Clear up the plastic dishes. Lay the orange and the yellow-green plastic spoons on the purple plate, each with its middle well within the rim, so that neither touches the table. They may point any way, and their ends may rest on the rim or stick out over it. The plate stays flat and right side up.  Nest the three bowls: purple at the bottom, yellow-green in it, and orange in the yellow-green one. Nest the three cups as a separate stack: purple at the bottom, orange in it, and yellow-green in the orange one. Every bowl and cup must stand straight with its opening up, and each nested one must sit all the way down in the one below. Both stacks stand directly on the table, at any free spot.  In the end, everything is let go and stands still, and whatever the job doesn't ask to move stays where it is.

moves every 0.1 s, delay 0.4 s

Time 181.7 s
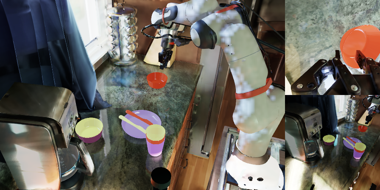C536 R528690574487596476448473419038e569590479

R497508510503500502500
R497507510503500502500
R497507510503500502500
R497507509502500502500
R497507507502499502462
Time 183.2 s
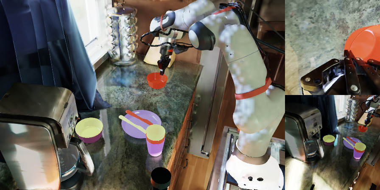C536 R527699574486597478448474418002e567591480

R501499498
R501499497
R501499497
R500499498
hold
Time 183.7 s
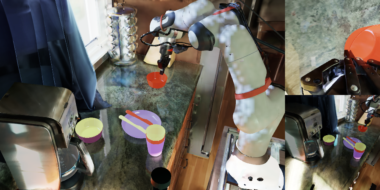C536 R527699575486597479448475418002e567592480

hold
hold
R499491498
R497482496
R486472482
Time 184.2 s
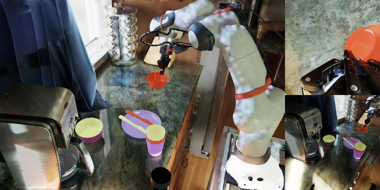C536 R527698574486597478449474418002e567592480

R476464467
R463461448
R457462432
R456469422
R457475418501503498498
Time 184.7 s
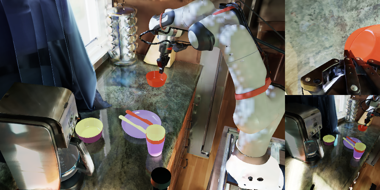C536 R524695573486597478450474418002e567591478

R458481418502503499498
R458486420503503499498
R458489421503503499498
R458490422503502499498
R458492424503502499498
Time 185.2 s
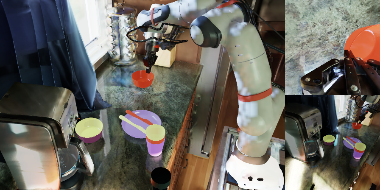C536 R504683552486596476450472418002e565581466

R457493425504502500498
R457494426504503500498
R457495427504503500498
R456497427504503499498
R456498429504502500498
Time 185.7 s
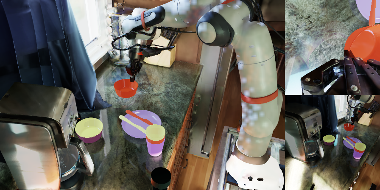C536 R483680524487596475450471418002e565575454

R455499430505502500498
R455501432505502500498
R459503439505502500498
R461504447504502500498
R470505464504503500498
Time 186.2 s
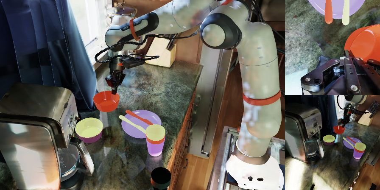C536 R463678496487596474450471418002e563573446

R476505479504503500498
R485504493504503500498
R490503500504502501498
R494502503504502501498
R495501503504502501498
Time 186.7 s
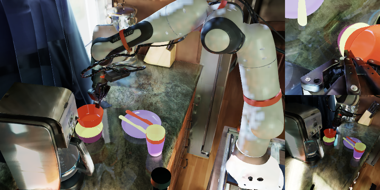C536 R448679472487596475450472418002e559574441

R496500503504502501498
R496500503504502501498
R497501501503501501498
hold
hold
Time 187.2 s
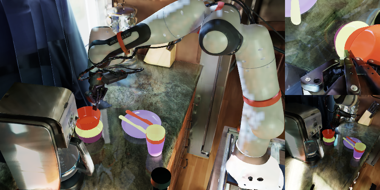C536 R446680471487596475449472419002e558575440

R502501501
R503501501
R503501500
R502500499
R502500498
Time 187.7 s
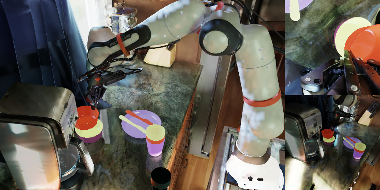C536 R445680471486597479448475418002e557575440

R501499498
R501498499
R501498500
R501498500
R501498500
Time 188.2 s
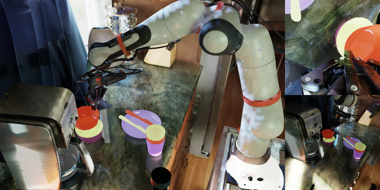C536 R445680472486597479448475418002e558575440

R501498500
R501498500
R501498500
R501499500
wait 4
R505509498
R510518497
R509530497500500499498
R505538497
R500534497
R495529498
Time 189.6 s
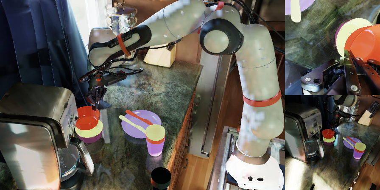C536 R445680471486597479448475418002e558574440

R493519498
R492512498
R492507498
R492505498
R492506498499500502524
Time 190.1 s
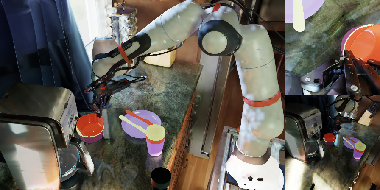C536 R450691471488597480447477418002e557575440

R492506498499500502524
R493506499499500501520
R495505499499500501511
R496503500
R496501501
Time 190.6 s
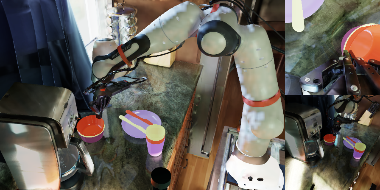C536 R449692471488597480448476418010e556576441

R497499501
R497498501
R498498501
hold
hold
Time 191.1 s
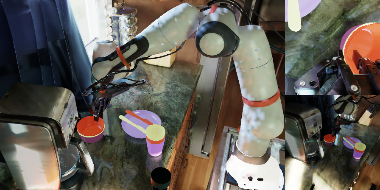C536 R448694470487597479448475418026e555577441

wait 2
R501493500
R502485501
R504468503500500499540
R507453504499500498540
R511443505499500498540
R515439506500500497540
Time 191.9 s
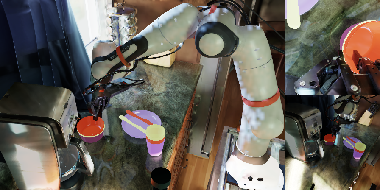C536 R447693471486597479448475418026e555577441

R516450506501501497539
R516463504502501496529
R515480502502502496519
R514491501501502496510
R513497501501502496500
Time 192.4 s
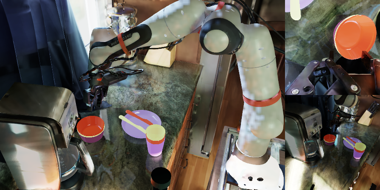C536 R445680472484596477450473418059e558574441

R513498501501502496500
R513498501501502496500
R513498501501502496500
R512497501501501496500
R509496500
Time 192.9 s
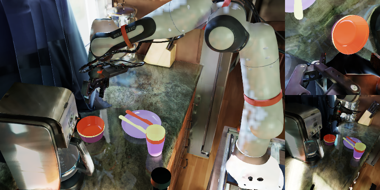C536 R446672473484596478450472418088e561572440

R506496499
R503497499
R502500499
R501501499
R500502498
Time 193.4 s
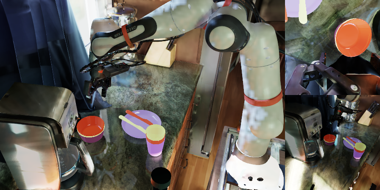C536 R449671473487597478448475418088e562572440

R500502499
hold
hold
hold
hold
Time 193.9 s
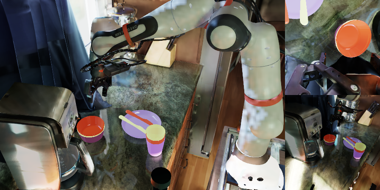C536 R449671473488597478448475418088e563571440

hold
hold
hold
hold
hold
